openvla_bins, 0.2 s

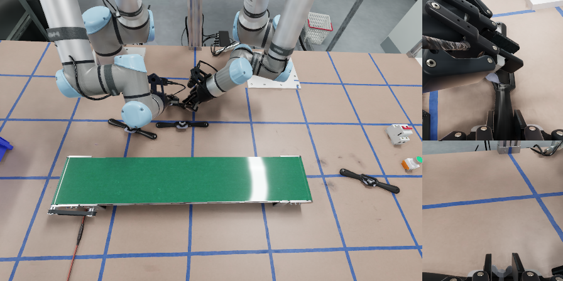R -178 -183 865, 10 -36 93, 99 15 -5, 24. L -110 -153 877, -70 25 67, 18 -85 50, 25. Camera 706, 6 -50 -86

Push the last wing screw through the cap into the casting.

128 129 127 128 128 128 0 128 128 128 128 128 128 0
